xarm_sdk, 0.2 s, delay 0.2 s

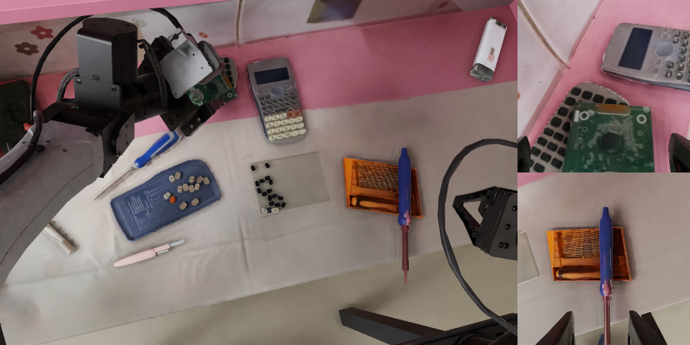R 215 -278 172, 47 -3 -88, -33 -93 -15, 34. L 501 11 56, 42 -72 -55, -90 -39 -17, 87. Camera 203 42 582, 24 -16 -96, -21 -97 10
right.set_servo_cartesian([214.9, -277.7, 172.3, -170.4, -26.7, -23.9])
right.set_gripper_position(298)
left.set_servo_cartesian([501.5, 11.3, 56.1, -162.7, -54.6, -80.7])
left.set_gripper_position(751)

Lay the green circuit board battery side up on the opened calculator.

right.set_servo_cartesian([214.8, -277.7, 172.2, -170.4, -26.6, -23.9])
right.set_gripper_position(305)
left.set_servo_cartesian([503.3, 9.8, 52.2, -163.0, -54.5, -80.3])
left.set_gripper_position(756)
